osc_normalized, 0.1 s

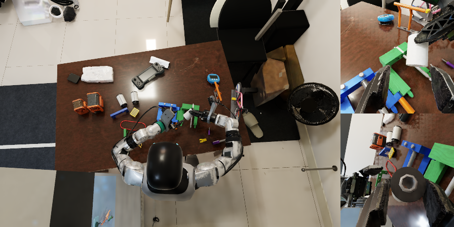R 321 -117 121, 38 88 -30, 23 -40 -89, 40. L 290 -41 136, 55 -77 -33, -81 -58 1, 56. Camera 1 -12 1078, 31 2 -95, 1 -100 -1

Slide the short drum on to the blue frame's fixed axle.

[0.002, 0.015, 0.000, 0.025, 0.008, 0.007, 1.00, -0.004, -0.008, 0.002, 0.000, 0.000, 0.000, -0.44]
